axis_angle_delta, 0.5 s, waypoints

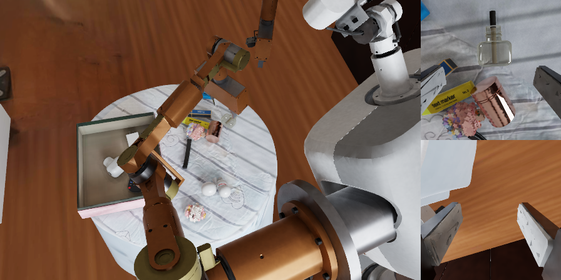R 501 -296 103, 1 -1 -100, 62 -78 1, 41. L 437 -75 88, 1 -17 -99, -100 -8 1, 65. Camera -84 460 1005, 42 -38 -83, -67 -74 0

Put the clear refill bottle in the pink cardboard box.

right position: 0.0 0.0 0.0
left position: -0.1 -1.3 -6.6; rotation: 0.06 -0.01 1.00 0.4; gripper: 6.4
